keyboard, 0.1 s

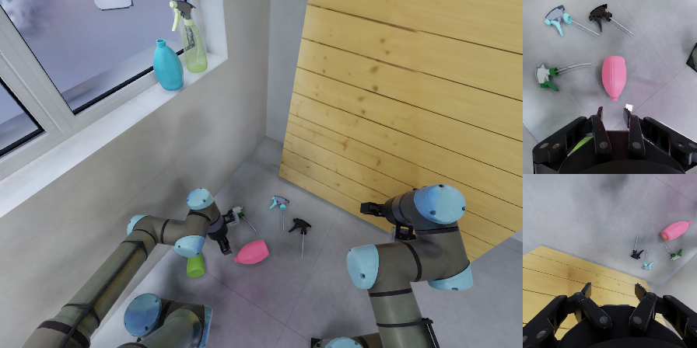R 375 678 404, 8 89 46, -98 -1 19, 88. L -122 956 415, 19 98 -7, 37 -14 -92, 46. Camera 1099, 1 77 63, 100 -1 0

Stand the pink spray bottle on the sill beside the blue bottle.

L> d2 f8 s2 l1
